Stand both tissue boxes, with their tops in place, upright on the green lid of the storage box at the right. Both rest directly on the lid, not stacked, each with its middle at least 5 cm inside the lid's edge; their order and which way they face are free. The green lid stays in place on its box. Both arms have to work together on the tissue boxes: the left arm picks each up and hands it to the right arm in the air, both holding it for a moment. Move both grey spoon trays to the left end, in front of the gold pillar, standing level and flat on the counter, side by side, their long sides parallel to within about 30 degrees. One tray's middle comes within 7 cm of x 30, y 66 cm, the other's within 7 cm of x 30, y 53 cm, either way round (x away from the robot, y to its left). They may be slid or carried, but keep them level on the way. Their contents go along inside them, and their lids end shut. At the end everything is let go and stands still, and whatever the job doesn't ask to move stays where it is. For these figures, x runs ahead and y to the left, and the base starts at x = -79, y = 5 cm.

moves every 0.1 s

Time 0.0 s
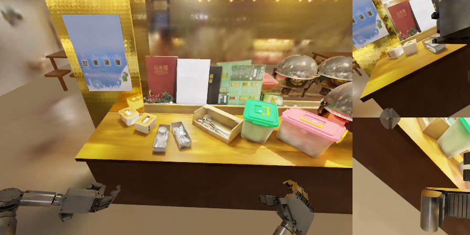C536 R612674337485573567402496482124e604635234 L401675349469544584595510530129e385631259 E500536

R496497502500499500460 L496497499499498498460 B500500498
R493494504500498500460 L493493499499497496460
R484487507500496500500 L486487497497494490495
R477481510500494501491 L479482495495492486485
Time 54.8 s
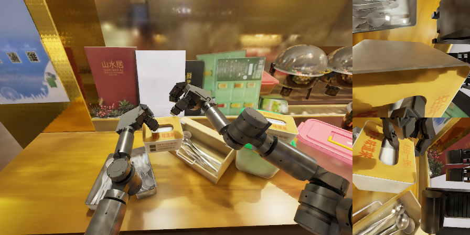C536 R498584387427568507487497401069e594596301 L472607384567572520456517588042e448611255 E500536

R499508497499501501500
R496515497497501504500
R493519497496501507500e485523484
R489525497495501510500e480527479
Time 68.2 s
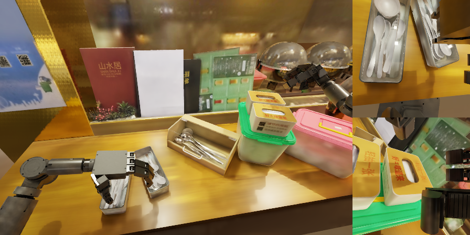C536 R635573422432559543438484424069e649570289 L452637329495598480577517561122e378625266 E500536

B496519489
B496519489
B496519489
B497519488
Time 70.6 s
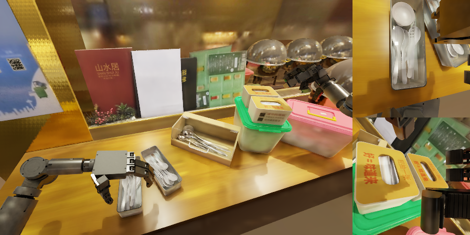C536 R635573422432559543438484424069e649570289 L452637329495598480577517561122e378625266 E500536

B498519488
B498520488
B497520489
B498515492
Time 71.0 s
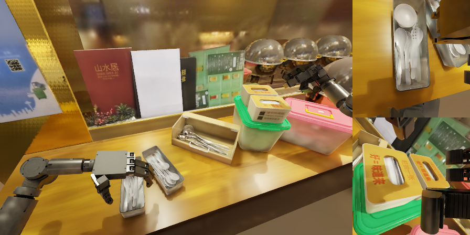C536 R635573422432559543438484424069e649570289 L452637329495598480577517561122e378625266 E500536

B499510495
B500505497
hold
hold
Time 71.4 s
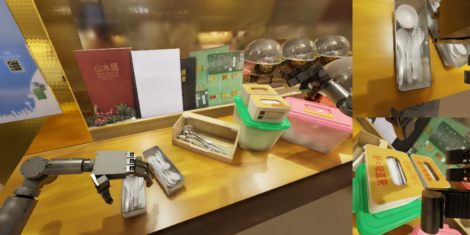C536 R635573422432559543438484424069e649570289 L452637329495598480577517561122e378625266 E500536

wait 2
L499503501
L499505502501501500500
L499512503501503500500
L498518504500503500500
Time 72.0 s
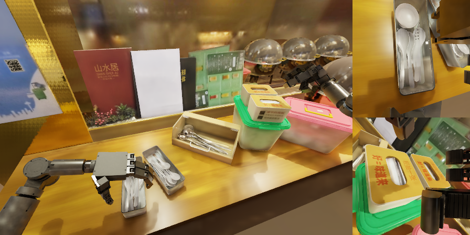C536 R635573422432559543438484424069e649570289 L451641330494598481579516559122e379625266 E500536

L498524503500503500500
L498529502
L499530501
L500529500
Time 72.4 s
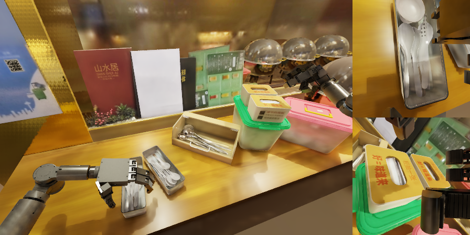C536 R635573422432559543438484424069e649570289 L451652331493598482580516558122e381626265 E500536

L501524499
L501521499
L501517500
L500515499
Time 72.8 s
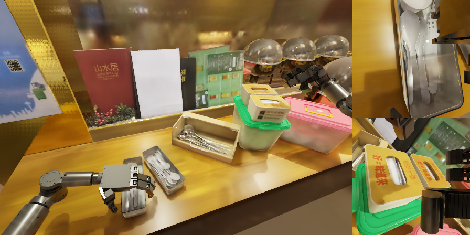C536 R635573422432559543438484424069e649570289 L451661331494598482580516557122e382627264 E500536

L500513499
L500513500
L500510500
L500508500
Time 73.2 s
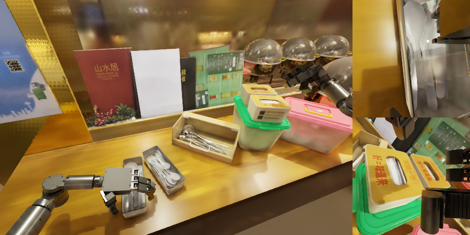C536 R635573422432559543438484424069e649570289 L451665331494598482580516558122e383628263 E500536

L500505500500501500460
L501503500500501500460
L501501500500500500485
L500500500500500500484
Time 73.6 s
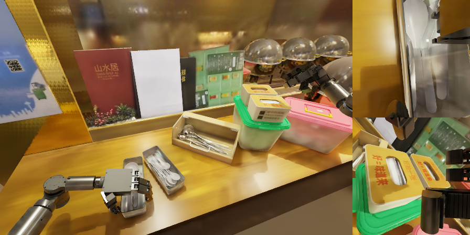C536 R635573422432559543438484424069e649570289 L451666330494598481581516557096e384628263 E500536

L500500500500500500484
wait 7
L495501500500499500490
L490501500500498500490
L480500499500496500490
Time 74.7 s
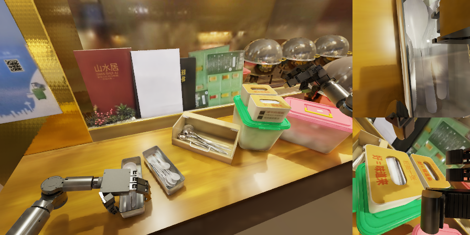C536 R635573422432559543438484424069e649570289 L448666330494598481579516559096e382628262 E500536

L472500499500494500490
L461501499500492500490
L453501498500490500490
L449501498500489500490
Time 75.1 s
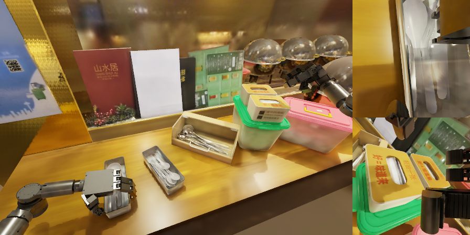C536 R635573422432559543438484424069e649570289 L431666330496598481571516568096e374628254 E500536

L448501498499489500490
L447500498499489500490
L447500498500489500490
L447500498500489500490
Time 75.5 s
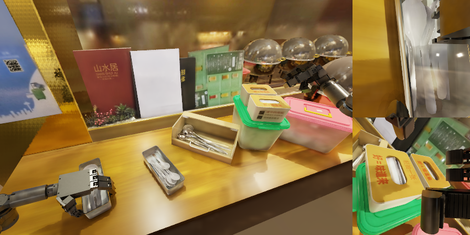C536 R635573422432559543438484424069e649570289 L409666330500598480559516579096e366627246 E500536

L448500498500490500490e490498487
L448500498500490500490e492498490
L448500498500489500490
L448500498500489500490
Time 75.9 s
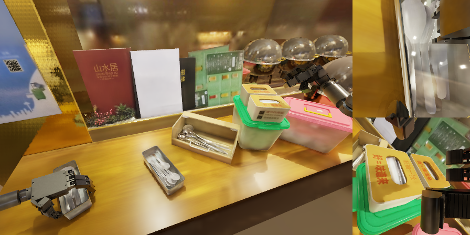C536 R635573422432559543438484424069e649570289 L386666330503598480546516587096e361626242 E500536

L448500498500489500490
L447500499500489500490
L448500499500489500490
L448499499500489499490
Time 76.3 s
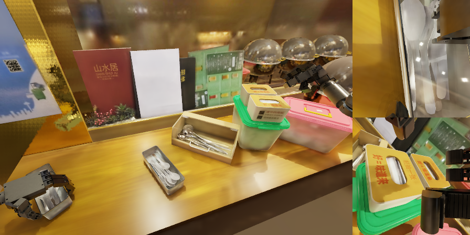C536 R635573422432559543438484424069e649570289 L364666330506598481531516594096e356623241 E500536

L449499498500489499490
L455499499500491500490
L461500499500492500490
L472500499500494500490
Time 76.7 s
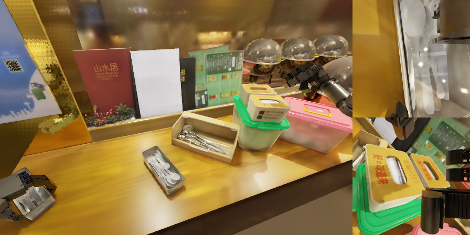C536 R635573422432559543438484424069e649570289 L347666329509598482519516597097e352620242 E500536

L481500500500496500490
L490500500500498500523
L497500500500500500523
L499500500500500500522
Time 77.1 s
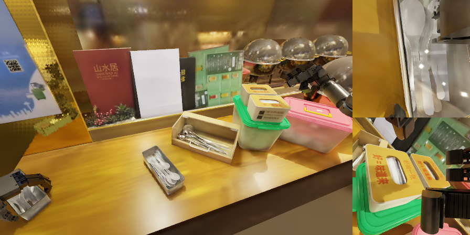C536 R635573422432559543438484424069e649570289 L343666329509598482516516597107e350619243 E500536

hold
hold
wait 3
L500496500
L500491500
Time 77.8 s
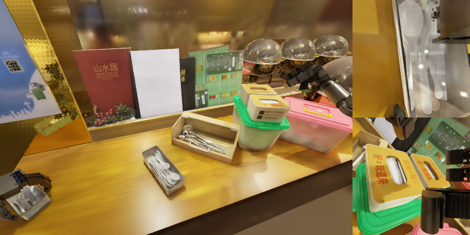C536 R635573422432559543438484424069e649570289 L343665329509598482517516597107e350619243 E500536

L500483500
L501476500
L508472502
L514470504500501501500
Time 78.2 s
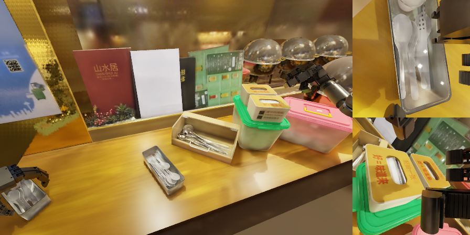C536 R635573422432559543438484424069e649570289 L345654330510598482517516597107e349618240 E500536

L526475507500503501515
L537481509500504501515
L549488512500504500508
L557493514500505500500
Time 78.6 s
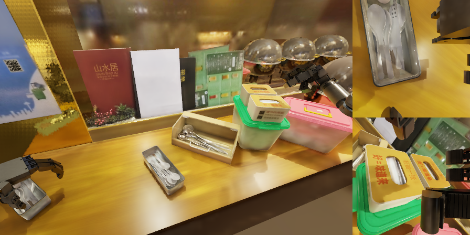C536 R635573422432559543438484424069e649570289 L363647334508598481522517596121e352621238 E500536

L561495515500505500500
L561495516501505500500e520513511
L561495516501506501500e521512515
L561494516500505500500
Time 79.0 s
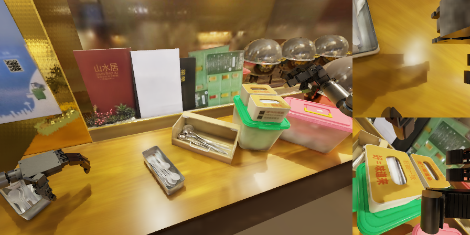C536 R635573422432559543438484424069e649570289 L389645340507598481530517594122e360625243 E500536

L562494516500505500500
L562495516501505500500
L561494517501505500500
L562494517500505500500
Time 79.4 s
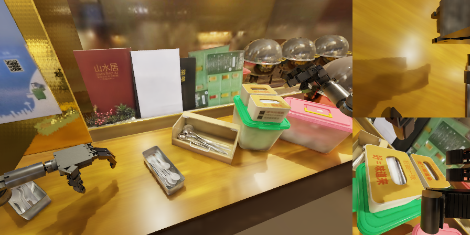C536 R635573422432559543437484424069e649570289 L415643346505598480537517591122e368627251 E500536

L562494517501506501500
L562494516501506501500
L562493516500505500500e541502529
L562493517500505500500e545500528
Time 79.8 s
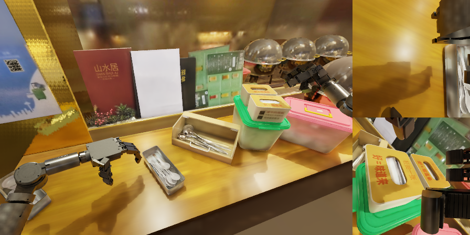C536 R635573422432559543437484424070e649570289 L442641352503598480544517588122e382627263 E500536

L563493516501505500500
L563493516501505500500
L562494516500505499500
L560494515500505500500
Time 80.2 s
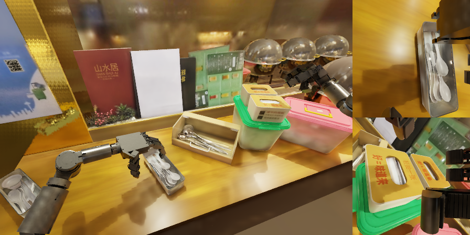C536 R635573422432559543437484424070e649570289 L468639358502598479551517585122e399624273 E500536

L550494512500504500500
L541495510500504500500
L527497507
L518497504e517494504
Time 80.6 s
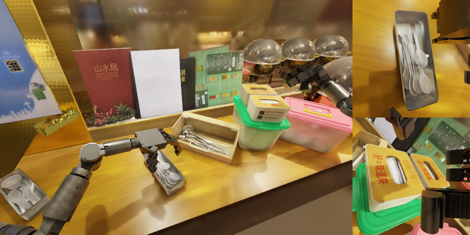C536 R635573422432559543437484424070e649570289 L483637362501598479554517582122e409619279 E500536

L508499502e511498501
L503500500
hold
L500500500
L499503502
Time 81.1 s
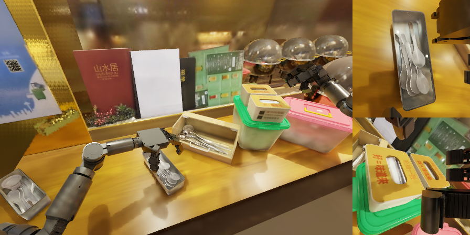C536 R635573422432559543437484424070e649570289 L484637362501598479554517582122e411619279 E500536

L498507503
L499514503500499499500
L499520503
L499528502
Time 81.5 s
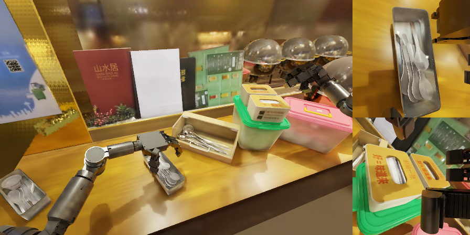C536 R635573422432559543437484424070e649570289 L483644364501598480554516583122e412620278 E500536

L500532502500499500500
L500530500
L501527499
L501523500
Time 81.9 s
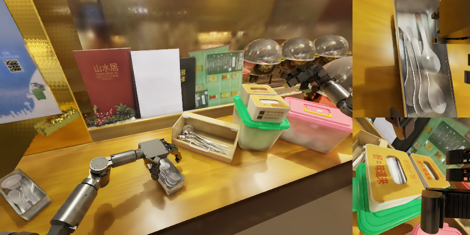C536 R635573422432559543437484424070e649570289 L483656364501598481553516583122e413621276 E500536

L501519499
L500516499
L500514500
L501512500
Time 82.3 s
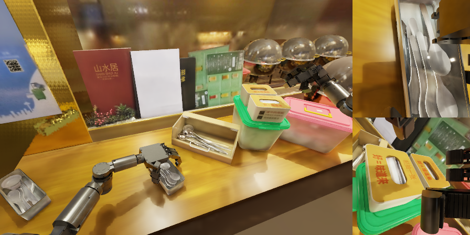C536 R635573422432559543437484424070e649570289 L483663364501598480553516583122e415620276 E500536

L501512499
L500510500
L500507500
L500504500500500499460
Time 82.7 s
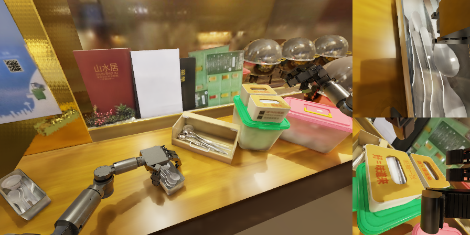C536 R635573422432559543437484424070e649570289 L483666364501598480553516583108e416620276 E500536

L501503500500500499460
L500501500500500500485
L500500500500500500485
L500501499500500500485
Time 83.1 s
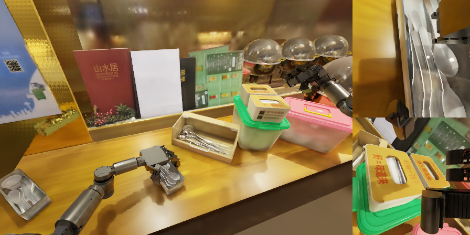C536 R635573422432559543437484424070e649570289 L483667364502598481553515583095e416620276 E500536

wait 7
L495500500
L491500500
L481500500500498500490
L472500499500497500490
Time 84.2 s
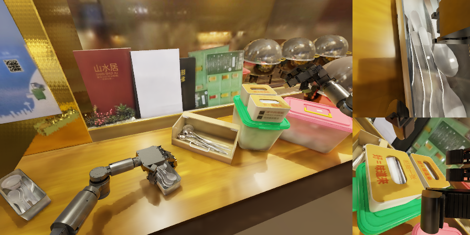C536 R635573422432559543437484424070e649570289 L478667364502598481552516584095e412622274 E500536

L460501498500496501490
L453501498500495500490
L449501498500495500490
L448501498500495500490
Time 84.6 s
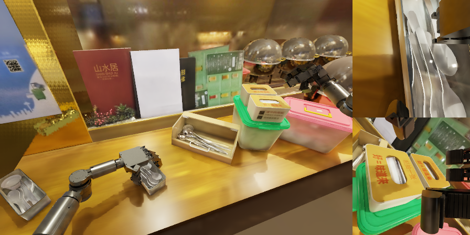C536 R635573422432559543437484424070e649570289 L458667364504598481546516588095e402626269 E500536

L447501498500495501490
L447501498500495501490
L447500498500495500490
L447500497500495500490e482503492
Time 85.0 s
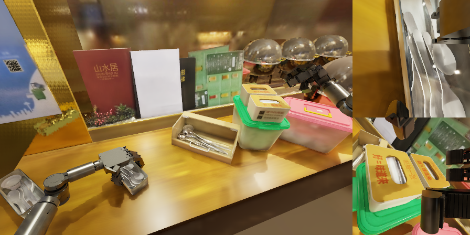C536 R635573422432559543437484424070e649570289 L436667363505598480539516591096e392628265 E500536

L448500497500495500490e484502493
L448500498500495500490
L447500498500495500490
L448500498500495500490
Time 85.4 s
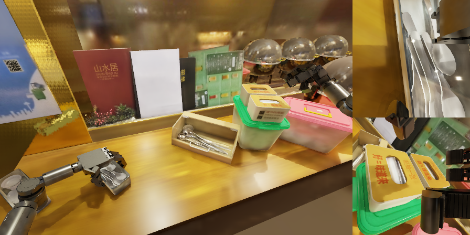C536 R635573422432559543437484424070e649570289 L414667362506598481532516593096e383629263 E500536

L448500498500495500490
L448500498500495500490
L447500498500495500490
L448499498500495500490
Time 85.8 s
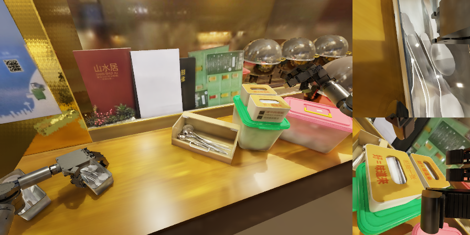C536 R635573422432559543437484424070e649570289 L392667362508598481525516595096e374626263 E500536

L448499498500495500490
L448499498500495500490
L455499498500496501490
L462499499500496501490
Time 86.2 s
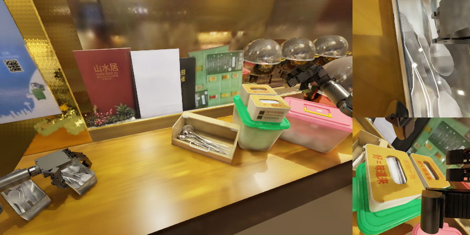C536 R635573422432559543437484424070e649570289 L372667361508598481519517597096e367623264 E500536

L472499499
L480499500500498499490
L491499500500499499523e499498506
L497499500500500500523
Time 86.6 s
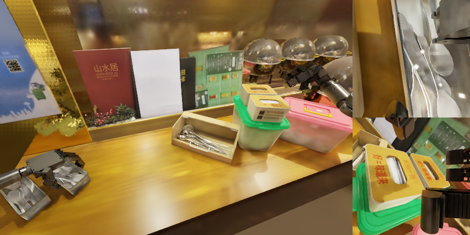C536 R635573422432559543437484424070e649570289 L365667361509598482516517597101e364621266 E500536

L500500500500500500523
hold
hold
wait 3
L500496500
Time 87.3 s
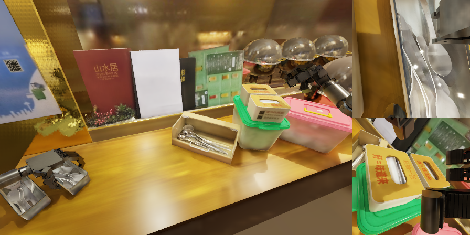C536 R635573422432559543437484424070e649570289 L365666361509598482517516597107e364621266 E500536

L500493500
L500484500
L499477500
L500469497
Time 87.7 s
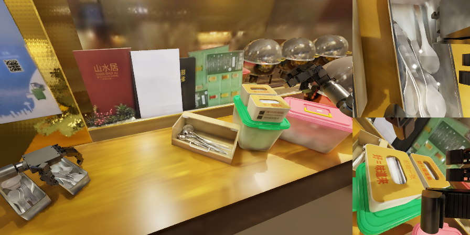C536 R635573422432559543437484424070e649570289 L365657361510598482517516597107e362621265 E500536

L501463494
L503461489
L504460486
L504467484
